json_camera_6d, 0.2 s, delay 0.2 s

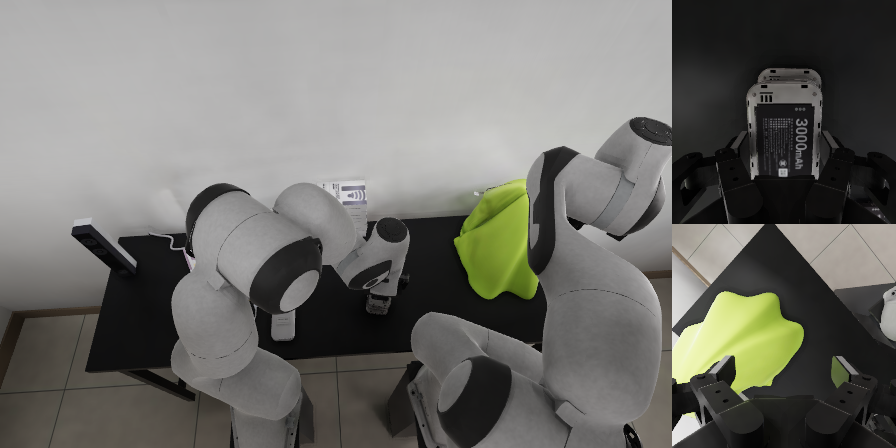R 487 25 883, 4 50 86, -65 67 -36, 85. L 129 181 1151, 2 52 85, -99 -11 9, 60. Camera 1129, -2 -52 -85
{"right": {"position": [0.487, 0.025, 0.883], "rotation": [0.756, 0.551, -0.355, -0.654, 0.668, -0.356], "gripper": 0.085}, "left": {"position": [0.129, 0.181, 1.151], "rotation": [-0.144, 0.848, -0.511, -0.989, -0.111, 0.094], "gripper": 0.060}}

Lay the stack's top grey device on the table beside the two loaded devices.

{"right": {"position": [0.487, 0.025, 0.883], "rotation": [0.755, 0.551, -0.355, -0.655, 0.667, -0.355], "gripper": 0.085}, "left": {"position": [0.140, 0.161, 1.145], "rotation": [-0.135, 0.848, -0.512, -0.991, -0.102, 0.091], "gripper": 0.020}}
